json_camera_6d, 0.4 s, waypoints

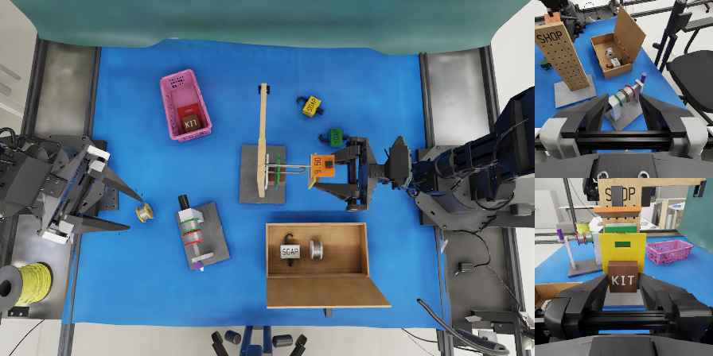R 107 -9 652, -100 -4 -2, 4 -98 20, 37. L -231 55 520, 83 41 37, -37 91 -18, 43. Camera 771, 1 -19 -98
{"right": {"position": [0.107, -0.009, 0.652], "rotation": [0.023, -0.198, -0.980, 0.039, -0.979, 0.199], "gripper": 0.037}, "left": {"position": [-0.231, 0.055, 0.520], "rotation": [0.415, -0.016, -0.910, -0.369, 0.911, -0.184], "gripper": 0.043}}

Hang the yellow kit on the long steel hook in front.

{"right": {"position": [0.104, -0.008, 0.649], "rotation": [0.039, -0.203, -0.978, 0.032, -0.978, 0.204], "gripper": 0.026}, "left": {"position": [-0.231, 0.055, 0.520], "rotation": [0.415, -0.015, -0.910, -0.370, 0.911, -0.184], "gripper": 0.043}}
